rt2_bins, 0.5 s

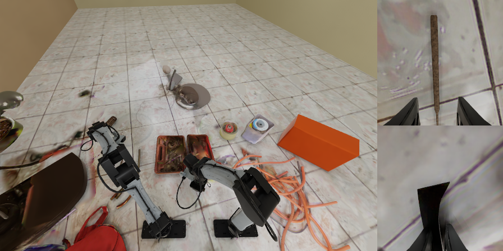R 192 -3 13, -1 -1 -100, 88 -48 0, 14. L 337 452 70, -2 -1 -100, -7 -100 1, 35. Camera -66 76 841, 64 -3 -77, -1 -100 3

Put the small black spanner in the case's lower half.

0 128 128 142 128 128 127 255 117 123 87 124 133 125 167
